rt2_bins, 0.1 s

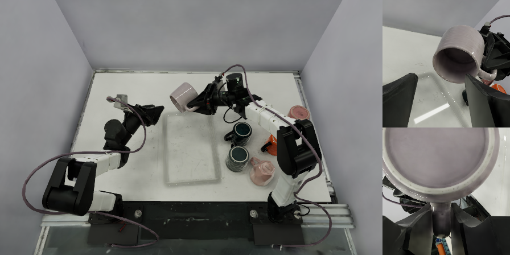R 366 12 224, 24 91 -34, -16 -30 -94, 15. L 359 155 227, 84 -52 14, -49 -65 58, 61. Camera -175 8 962, 51 1 -86, 0 -100 -1

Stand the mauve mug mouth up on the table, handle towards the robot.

0 128 127 130 130 130 128 255 128 126 128 127 127 127 70
